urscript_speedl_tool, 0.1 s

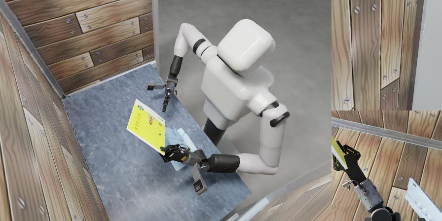R -4 915 640, -15 -22 -96, -20 96 -19, 44. L -15 674 279, -67 -74 -8, 67 -65 36, 7. Camera 1075, 0 83 56, 100 0 0

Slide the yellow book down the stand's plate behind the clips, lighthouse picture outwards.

speedl(in_tool([-0.022, 0.041, -0.028, -0.11, -0.14, 0.07]), a=5) # right
rq_move(96) # right
speedl(in_tool([-0.012, 0.002, -0.006, -0.02, -0.12, -0.02]), a=5) # left
rq_move(255) # left
